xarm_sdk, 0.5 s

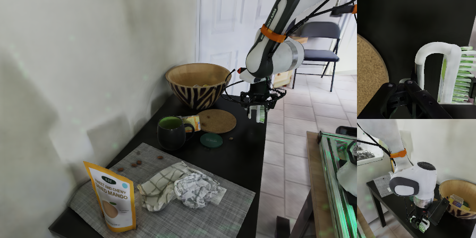R 329 -255 43, -2 -3 -100, -99 -13 3, 62. Camera 296 565 531, 36 -75 -55, -91 -41 -4
arm.set_servo_cartesian([329.2, -255.4, 43.3, 178.6, -1.5, -82.2])
arm.set_gripper_position(589)

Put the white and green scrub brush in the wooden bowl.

arm.set_servo_cartesian([375.3, -273.2, 155.2, 178.4, -1.4, -97.3])
arm.set_gripper_position(206)
